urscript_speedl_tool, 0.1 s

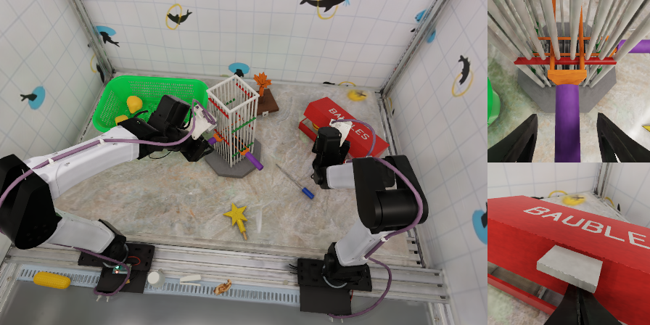R 320 731 548, 45 38 81, 88 -6 -46, 0. L -96 673 471, 50 76 41, 63 0 -77, 46. Camera 829, 2 85 52, 100 -2 0

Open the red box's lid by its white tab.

speedl(in_tool([0.120, 0.037, 0.019, 0.03, -0.33, 0.06]), a=5) # right
rq_move(255) # right
speedl(in_tool([0.000, 0.000, 0.000, 0.00, 0.00, 0.00]), a=5) # left
rq_move(134) # left
